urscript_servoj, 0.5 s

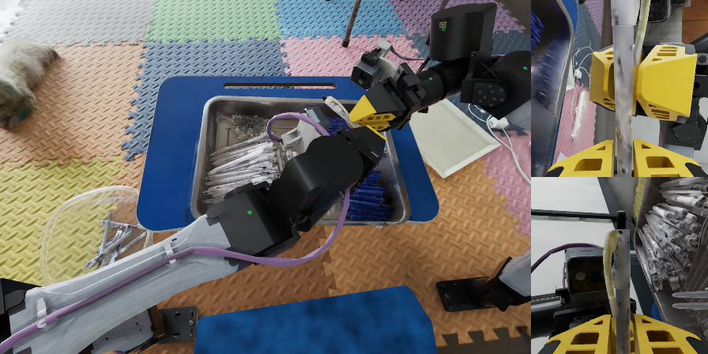R joints 35 106 109 -37 -67 55, 279 -16 151, -26 94 -22, 12 -19 -97, 9. L joints -66 87 81 -2 -16 -92, 235 -30 148, 63 -76 -14, 8 -12 99, 7. Camera 20 170 474, 45 -8 -89, -9 -99 5
servoj([0.6121, 1.8534, 1.9108, -0.6446, -1.1666, 0.9577]) # right
rq_move(229) # right
servoj([-1.1600, 1.5231, 1.4054, -0.0318, -0.2753, -1.5999]) # left
rq_move(235) # left

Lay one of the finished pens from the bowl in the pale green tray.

servoj([0.6142, 1.8509, 1.9111, -0.6451, -1.1649, 0.9605]) # right
rq_move(255) # right
servoj([-1.1603, 1.5223, 1.4103, -0.0358, -0.2759, -1.6000]) # left
rq_move(191) # left
